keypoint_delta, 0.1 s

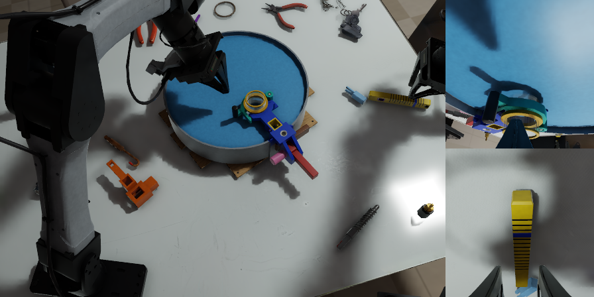R 344 686 488, -27 96 7, -23 0 -97, 27. L -45 619 460, 43 88 -20, 27 9 96, 0. Camera 737, -6 88 47, 100 7 0

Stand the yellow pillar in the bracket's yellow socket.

R499502500502499505500499496 L500500500
